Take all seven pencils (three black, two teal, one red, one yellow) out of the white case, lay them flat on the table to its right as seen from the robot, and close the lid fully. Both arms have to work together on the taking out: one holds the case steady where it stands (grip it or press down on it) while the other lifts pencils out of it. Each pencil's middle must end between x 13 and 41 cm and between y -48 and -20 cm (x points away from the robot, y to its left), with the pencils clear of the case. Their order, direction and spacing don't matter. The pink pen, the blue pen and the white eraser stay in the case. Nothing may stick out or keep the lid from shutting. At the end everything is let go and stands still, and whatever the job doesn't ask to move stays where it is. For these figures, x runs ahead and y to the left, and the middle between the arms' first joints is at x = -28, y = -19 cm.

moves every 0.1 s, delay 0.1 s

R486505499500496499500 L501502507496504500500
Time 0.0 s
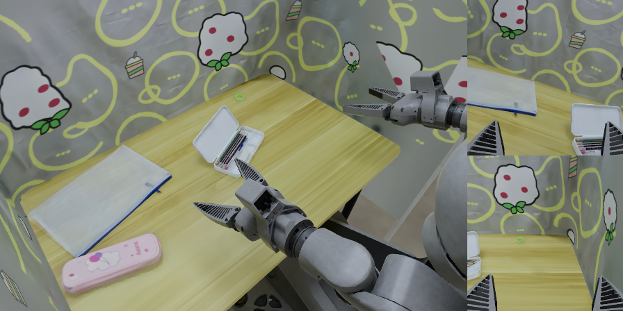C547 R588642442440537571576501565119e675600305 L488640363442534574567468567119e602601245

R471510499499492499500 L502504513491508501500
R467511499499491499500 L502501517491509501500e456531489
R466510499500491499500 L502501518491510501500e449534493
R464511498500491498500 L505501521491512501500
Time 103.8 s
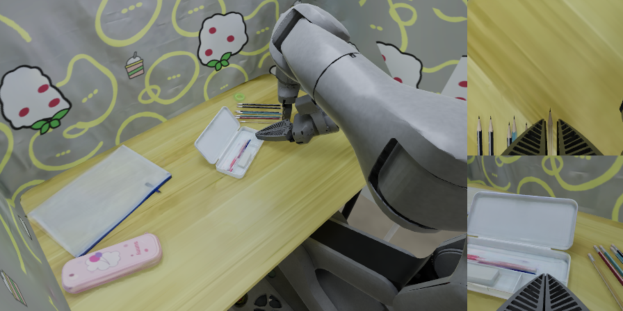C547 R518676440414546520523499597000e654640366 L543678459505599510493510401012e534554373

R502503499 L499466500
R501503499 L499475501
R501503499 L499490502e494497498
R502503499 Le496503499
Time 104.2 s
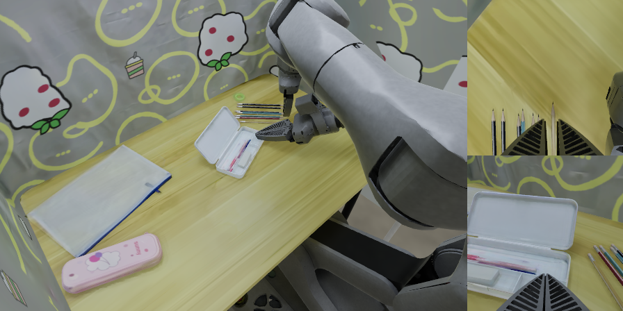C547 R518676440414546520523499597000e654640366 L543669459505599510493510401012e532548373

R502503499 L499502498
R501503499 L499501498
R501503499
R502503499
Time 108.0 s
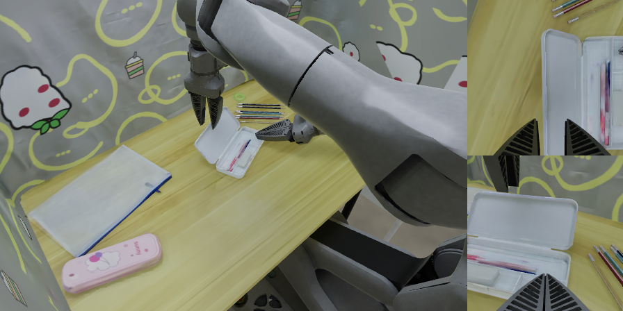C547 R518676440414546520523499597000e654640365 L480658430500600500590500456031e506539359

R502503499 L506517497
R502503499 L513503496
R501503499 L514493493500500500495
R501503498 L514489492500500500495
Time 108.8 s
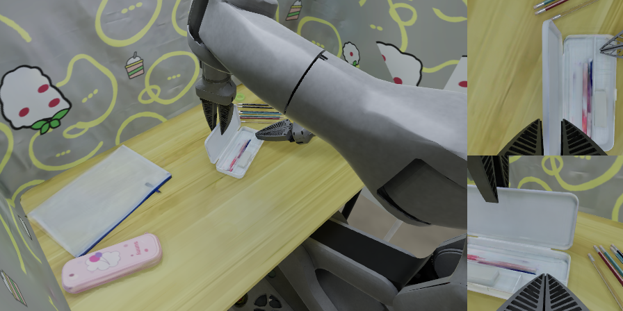C547 R518676440414546520523499597000e654640365 L489658425500600500590500456021e501537355

R501503498 L519498488e501489496
R502503499 L517498492
R502503499 L516504492
R501503499 L516509491
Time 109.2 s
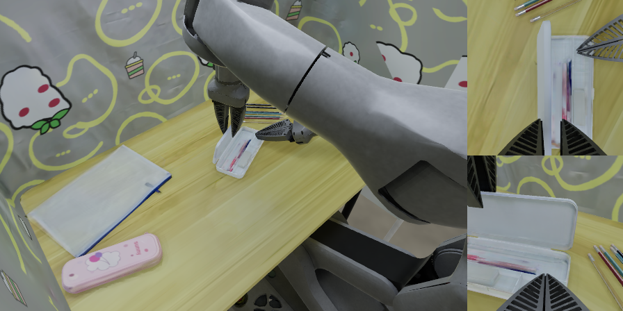C547 R518676440414546520523499597000e654640365 L497657421500600501590501456021e500533352

R501503498 L515514490499500499505e502500502
R502503499 L514516490499500499505e505498504
R502496499 L511511499500500500508
R501489498 L511511498500500500506
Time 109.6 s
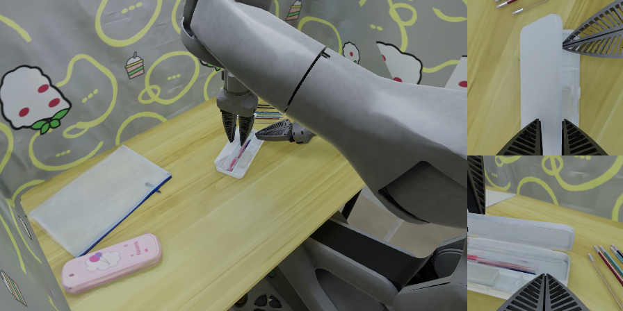C547 R518676439414546520523499597000e655640365 L502662418500600499590499457026e500533352

R514484496500500501529 L509513497500500500505
R525479495501500502529 L507512496e506497504
R531482489500499501518 L506511496500500500507e509493506
R530483487 L504506502501501500506
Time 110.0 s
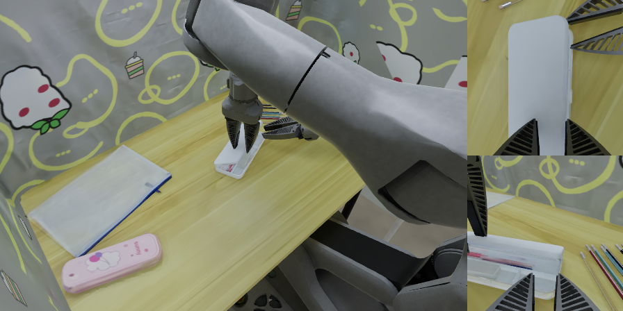C547 R525671439414546521524499597026e659639363 L505667416501600499590499457033e500534353

R518490490 L506507502501501500506
R505495493 L506509499
R499496496 L510512497e507499506
R498495498 L510513497e508498506
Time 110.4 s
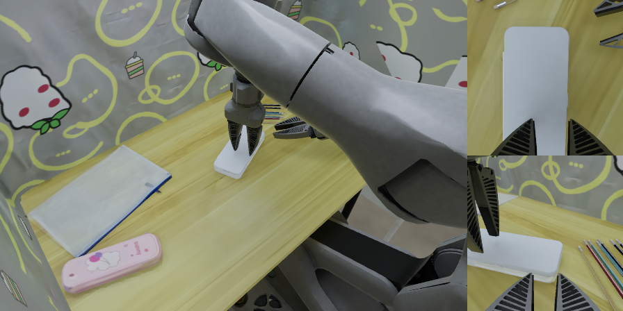C547 R531669437414547521523499597027e664638361 L507670415500600499590500457039e502534354

R498495498 L506507502
R498495498 L503505502
R499496499 L501505501
R499498499 L501505501
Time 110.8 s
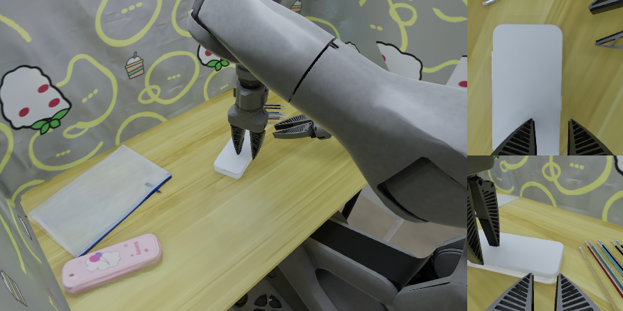C547 R531668436414547520523499597027e664638361 L509673415500600500590500457039e503533355

L500504501e507497505
L500503501e508496505
L500501502
L500502501
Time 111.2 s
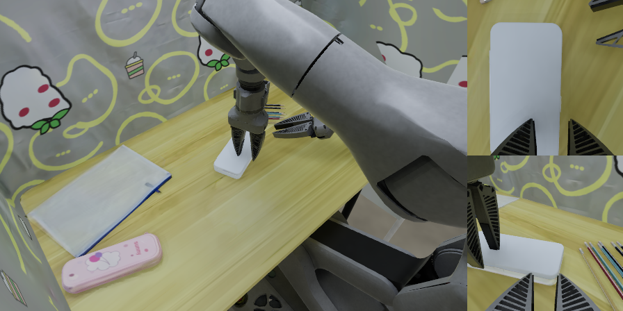C547 R531668436414546520523499597027e664638361 L509674415500600499590500457039e505532356

L501492501
L501482502
L500473501
L499472500
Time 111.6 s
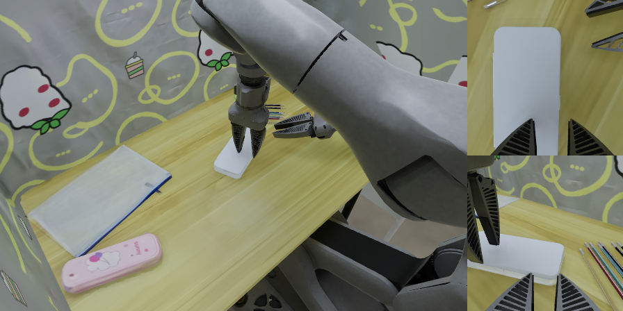C547 R531668436414546520523499597027e664638361 L509669415500600500590500457039e505530355

L500475500
L500486500
L500489500e509488500
L501489500e511487501
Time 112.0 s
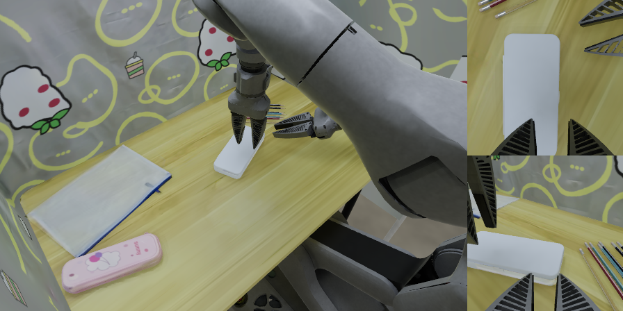C547 R531668436414546520523499597027e665638361 L508661415500600499590500457039e506525353

L502486504
L501489503
L501493500
L500494500
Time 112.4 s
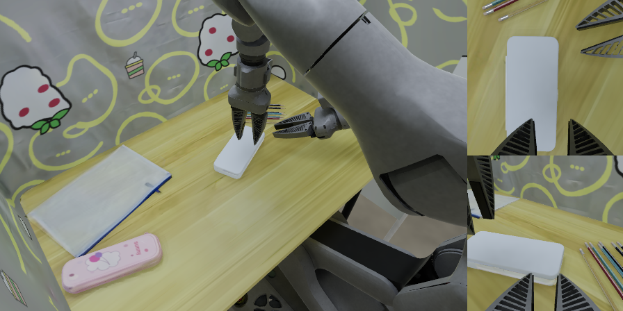C547 R531668436414546520523499597027e665638361 L509657415500600500590500457039e509521353

L500494500e508493501
L500494500e510492501
L501493503
L502495502
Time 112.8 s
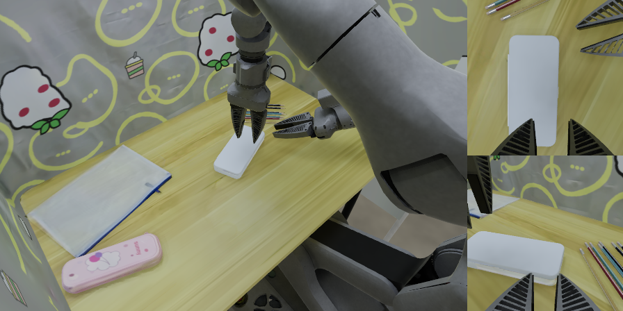C547 R531668436414546520523499597027e665638361 L508655415500600499590500457039e511518353

L501498501
hold
hold
hold
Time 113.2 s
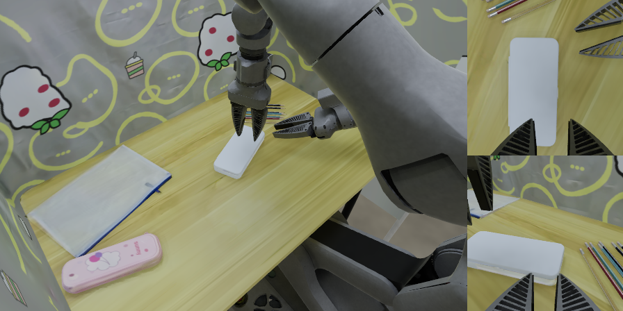C547 R531668436414546520523499597027e665638361 L509654415500600500590500457039e512518352

hold
hold
hold
hold
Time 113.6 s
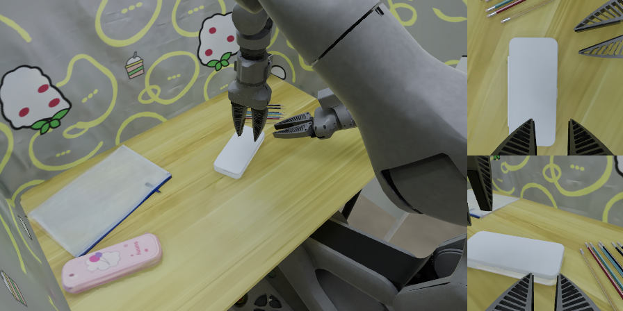C547 R531668436414546520523499597027e665638361 L509654415500600500590500457039e512518353

hold
hold
hold
hold
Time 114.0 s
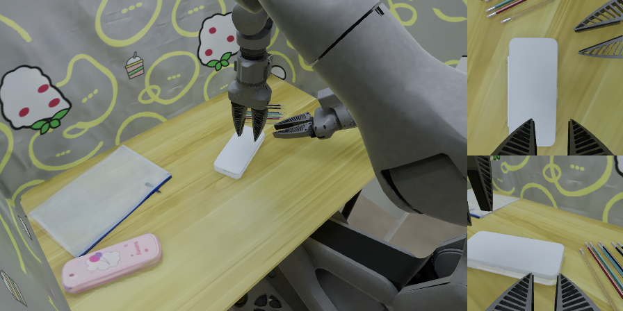C547 R531668436414546520523499597027e665638361 L509654415500600500590500457039e512518353

hold
hold
hold
hold
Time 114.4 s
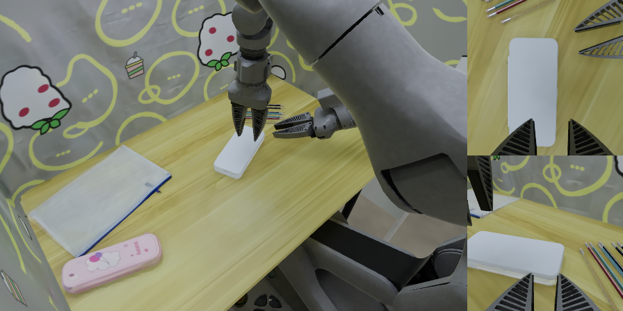C547 R531668436414546520523499597027e665638361 L509654415500600500590500457039e512518353

done
